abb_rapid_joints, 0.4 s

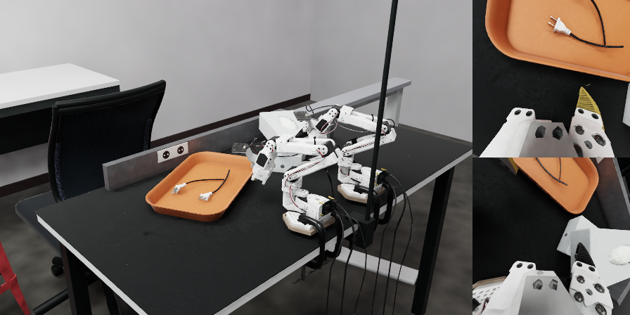R joints -23 -63 53 64 -47, 156 -55 117, 53 23 -82, 79 -50 37, 47. L joints -16 -57 66 58 -63, 146 143 64, 38 10 -92, 60 -79 16, 45. Camera -653 949 636, 67 -62 -40, -68 -73 0
T_ROB_R: MoveAbsJ [-22.7,-62.8,53.4,64.4,-47.4], vmax, fine, tool0;
T_ROB_R: g_MoveTo 46.9;
T_ROB_L: MoveAbsJ [-15.9,-57.1,66.3,58.0,-62.9], vmax, fine, tool0;
T_ROB_L: g_MoveTo 44.6;

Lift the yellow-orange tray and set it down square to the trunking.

T_ROB_R: MoveAbsJ [-24.6,-44.9,47.0,53.9,-35.0], vmax, fine, tool0;
T_ROB_R: g_MoveTo 41.2;
T_ROB_L: MoveAbsJ [-19.7,-56.4,65.4,56.2,-47.9], vmax, fine, tool0;
T_ROB_L: g_MoveTo 42.0;
